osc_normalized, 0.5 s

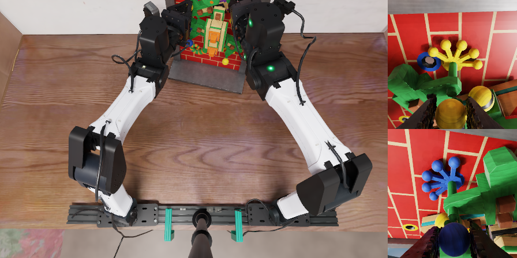R 512 -88 418, 99 15 -7, -5 -19 -98, 23. L 546 41 356, 91 -42 0, -1 -4 100, 23. Camera 0 21 873, 34 1 -94, 0 -100 -1

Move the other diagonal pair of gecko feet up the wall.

[-0.058, 0.112, 0.062, 0.023, -0.023, 0.108, -0.20, 0.002, 0.005, -0.002, 0.000, 0.000, 0.000, 0.73]
